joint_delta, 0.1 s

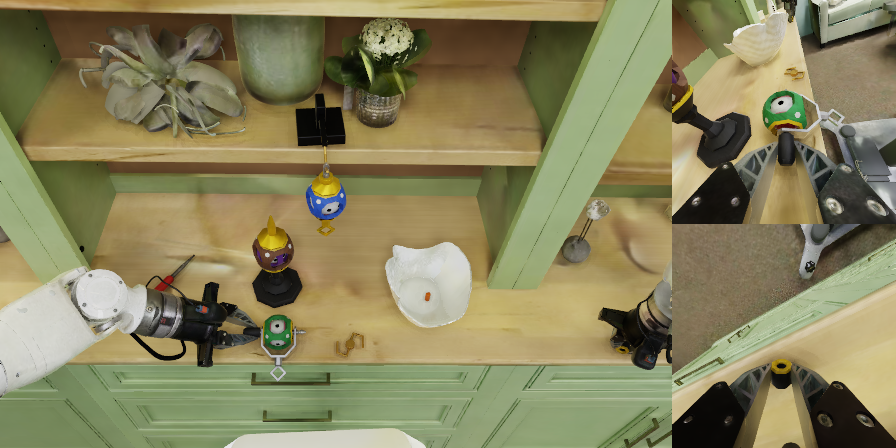R joints 15 -30 -62 -55 -39 -47 10, 453 -581 14, 15 -9 -98, 49 87 0, 21. L joints 14 -36 19 -72 -43 -20 -44, 482 129 30, 16 -76 -63, -97 1 -26, 17. Camera 2 2 909, 65 -4 -76, -3 -100 2

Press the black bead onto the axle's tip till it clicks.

R523508498487499490516489 L500500500500500500500486
